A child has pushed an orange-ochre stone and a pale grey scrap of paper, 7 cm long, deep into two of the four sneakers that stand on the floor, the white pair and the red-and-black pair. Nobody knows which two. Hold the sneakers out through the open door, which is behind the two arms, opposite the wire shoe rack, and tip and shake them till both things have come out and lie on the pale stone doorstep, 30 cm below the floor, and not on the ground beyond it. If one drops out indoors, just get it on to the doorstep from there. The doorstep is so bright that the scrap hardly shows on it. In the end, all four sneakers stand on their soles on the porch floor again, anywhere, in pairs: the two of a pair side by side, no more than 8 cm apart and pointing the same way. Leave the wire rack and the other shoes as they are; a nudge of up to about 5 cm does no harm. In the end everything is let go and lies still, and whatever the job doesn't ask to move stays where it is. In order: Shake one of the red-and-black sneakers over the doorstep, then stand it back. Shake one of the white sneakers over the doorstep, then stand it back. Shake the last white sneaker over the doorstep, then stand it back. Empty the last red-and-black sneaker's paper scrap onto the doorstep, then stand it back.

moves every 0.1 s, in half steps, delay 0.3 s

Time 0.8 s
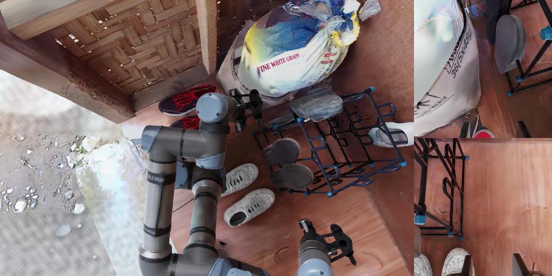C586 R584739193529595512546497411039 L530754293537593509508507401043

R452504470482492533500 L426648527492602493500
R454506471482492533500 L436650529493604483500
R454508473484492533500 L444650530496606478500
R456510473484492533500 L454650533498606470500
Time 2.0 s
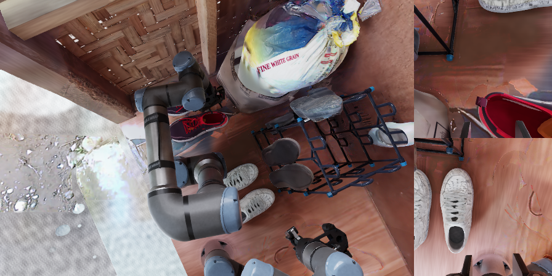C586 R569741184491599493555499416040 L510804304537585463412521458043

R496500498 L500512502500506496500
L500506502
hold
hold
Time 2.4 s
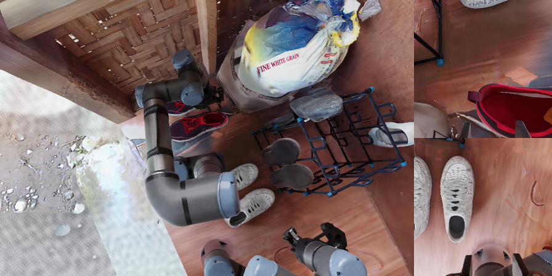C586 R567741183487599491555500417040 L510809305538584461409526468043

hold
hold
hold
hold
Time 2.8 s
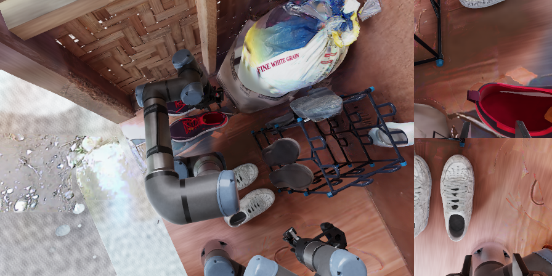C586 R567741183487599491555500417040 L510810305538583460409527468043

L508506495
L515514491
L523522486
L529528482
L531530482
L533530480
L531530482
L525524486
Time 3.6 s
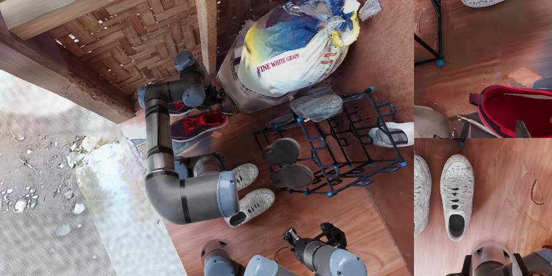C586 R567741183487599491555500417040 L512812304538583460409527468043

L521524485
L517524487
L515524487
L513524487
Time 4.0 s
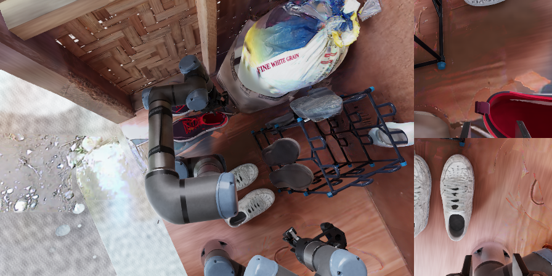C586 R567741183487599491555500417040 L516816302538583460409527468043

L511522487
L509520489
L509520489
L507516490
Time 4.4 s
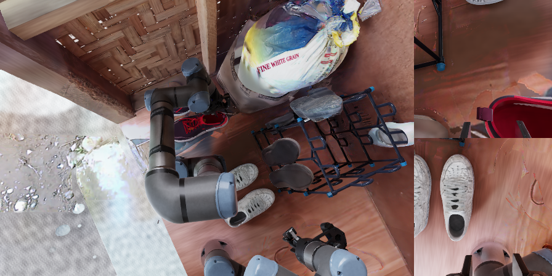C586 R567741183487599491555500417040 L517818300538583460409527468043

L507514492
L507514492
L507512492
L506512494
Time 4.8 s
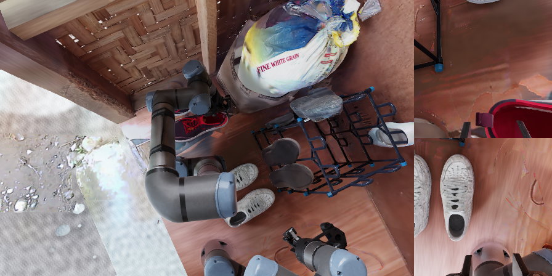C586 R567741183487599491555500417040 L518821299538583460409527468043

L506512494
L504510494
L504510494
L504508494
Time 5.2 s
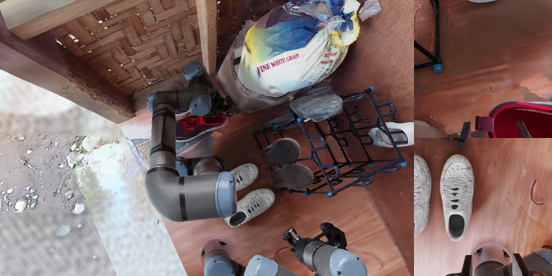C586 R567741183487599491555500417040 L519822299538583460409527468043

L504508494
L504508494
L504508494
L504508496
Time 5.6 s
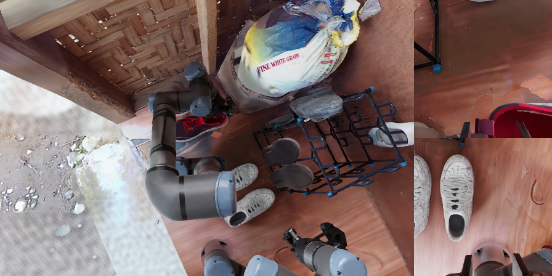C586 R567741183487599491555500417040 L520823298538583460409527468043

L504508496
L504508496
L504508494
L502506496
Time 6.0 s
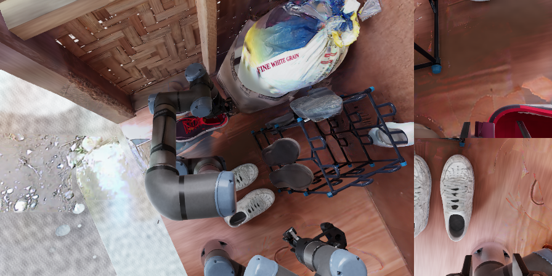C586 R567741183487599491555500417040 L520824298538583460409527468043

L502504496500502500460
L502504496500502500460
L502502496500502500460
hold
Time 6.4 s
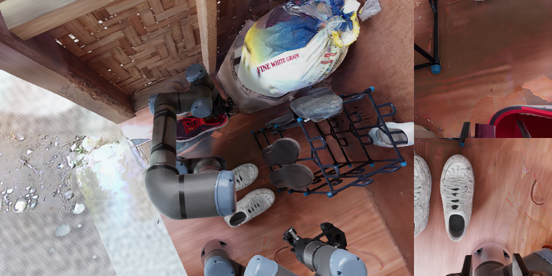C586 R567741183487599491555500417040 L520825297538583460409527468043

L500502498500500500468
L500502498500500500483
L500500500500500500489
L500500500500500500489
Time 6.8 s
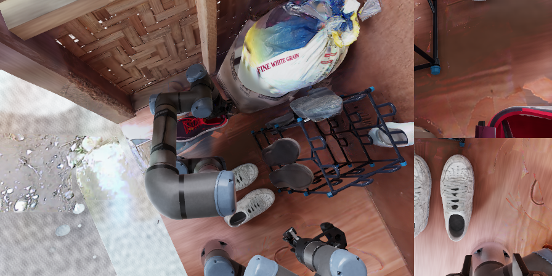C586 R567741183487599491555500417040 L521825297538583460409527469011

L500476502500500500489
L500452500
L486406499500498500490
L472368500502496500490
L442332496502488502490
L418308494504482502490
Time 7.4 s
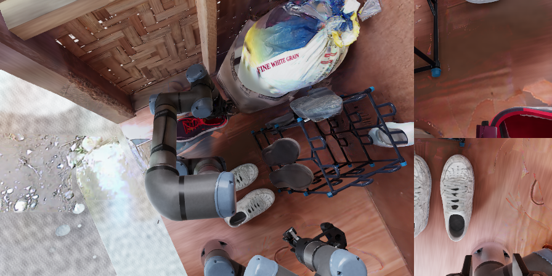C586 R567741183487599491555500417040 L521822297538583460409527469011

L395298486504474504490
L377294479506470506490
L364298470507462509490
L354302461507456511490
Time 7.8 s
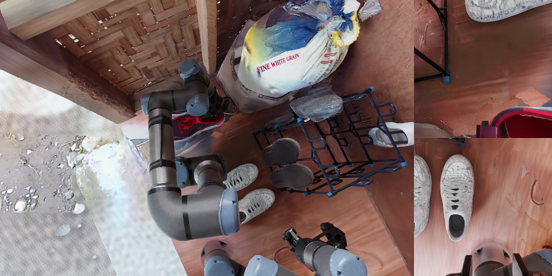C586 R567741183487599491555500417040 L513802297540584463410526464011

L347312451507450515490
L344322441505444516490
L343340431503440518490
L343354423499438520490
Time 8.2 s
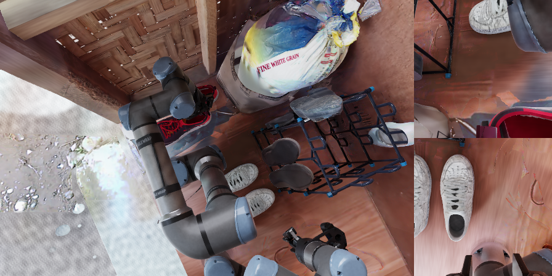C586 R567741183487599491555500417040 L496778294542586471416525451011

L342378414493438518490
L342396408487436515490
L337424396479436507490
L334448388474434500490
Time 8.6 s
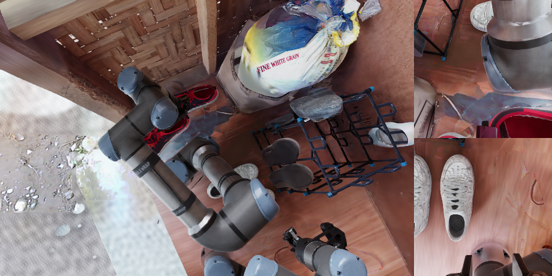C586 R567741183487599491555500417040 L476759286541590482429519432011

L327480373469432488490
L323506363465430479490
L326536351466430469490
L331558344467430464490
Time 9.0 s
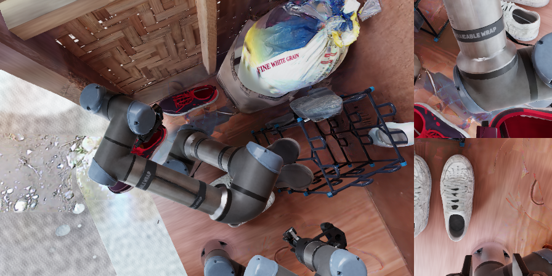C586 R567741183487599491555500417040 L456751274543589486450510414011

L343584338469430460490
L353602335469430458490
L370620334469430456490
L384634333469430456490
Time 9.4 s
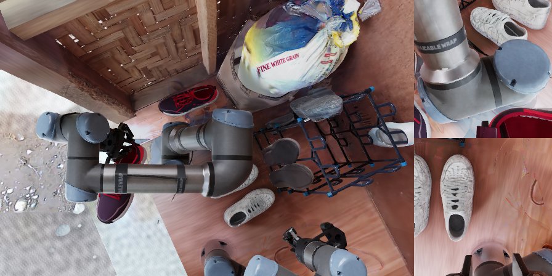C586 R567741183487599491555500417040 L435756257558581488478502402011

L400648334465432453490
L414658335463432453490
L429668339459432453490
L443676342455434453490
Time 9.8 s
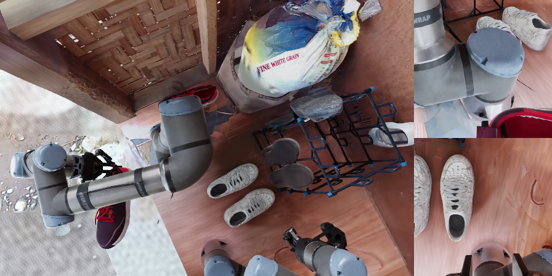C586 R567741183487599491555500417040 L418770237574568498506490401011

L459686347451436452490
L471692350449436452490
L482698354445440452490
L492700357443442452490
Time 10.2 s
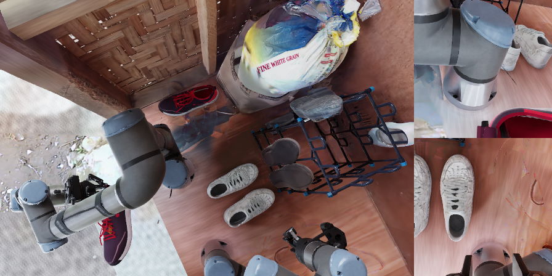C586 R567741183487599491555500417040 L410790218584553510529470409011

L504704364441444452490
L512708366439446452490
L521712373437448453490
L529714378435450453490
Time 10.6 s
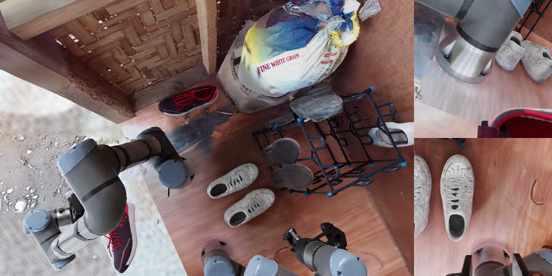C586 R567741183487599491555500417040 L407814200590539522542444428011

L537716382435452453490
L542716387433454455490
L548718391433456455490
L554720394431458457490
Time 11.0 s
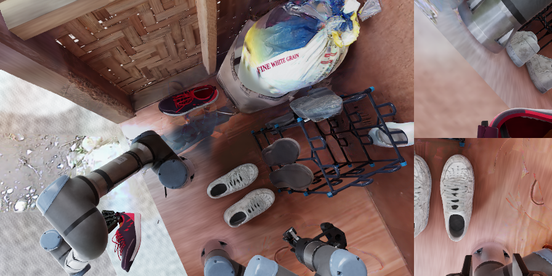C586 R567741183487599491555500417040 L409840185590528533541420456011

L555712402433460459490
L557704408435464461490
L549670425446470468490
L542640439456474473490
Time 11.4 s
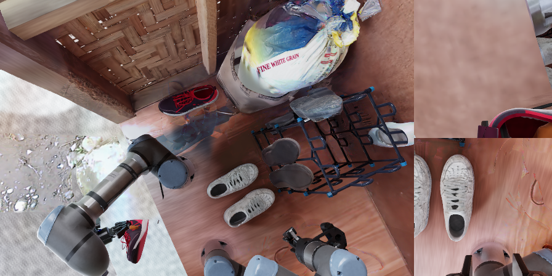C586 R567741183487599491555500417040 L415866172588522542530405487011

L529594460469482482490
L520558475481490489490
L511532487490494493490
L505514492494498498490
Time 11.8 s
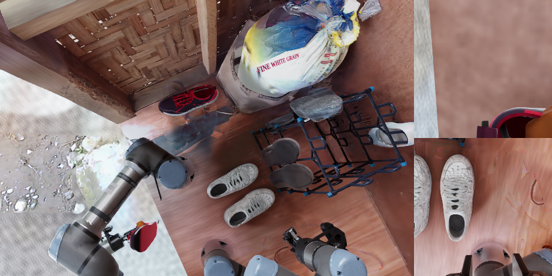C586 R567741183487599491555500417040 L421886163585521548517402511011

L502506494
L500502496
hold
hold
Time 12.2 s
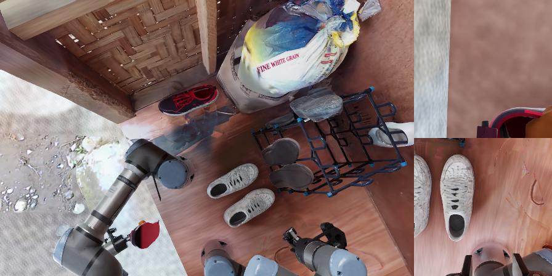C586 R567741183487599491555500417040 L422889162585521549515402516011

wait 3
L506496500501498486490
L510492501500496472490
L518486497487496451490
L523482494477494436490
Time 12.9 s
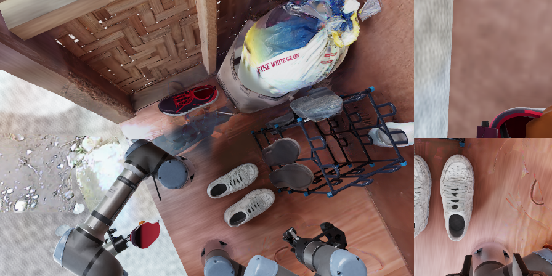C586 R567741183487599491555500417040 L422890161585521549514402517011

L523478490459496429490
L523476484443498424490
L521474481427500429490
L518474477417502432490
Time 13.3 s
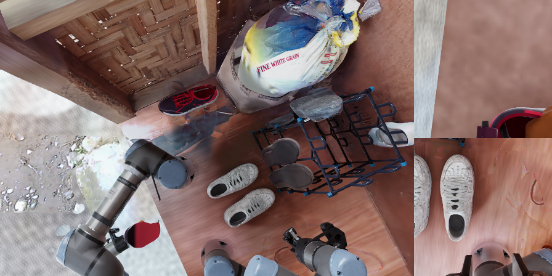C586 R567741183487599491555500417040 L424888161586506550493403523011

L516474479410504437490
L514474479408504441490
L511474483410504445490
L507472484413504450490
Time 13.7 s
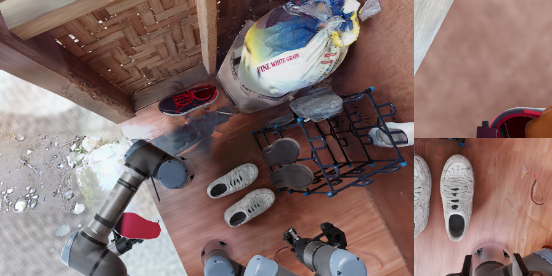C586 R567741183487599491555500417040 L426885159586496550467420551011

L505474486425504457490
L503476490436504463490
L502480494452504472490
L502484496465502479490
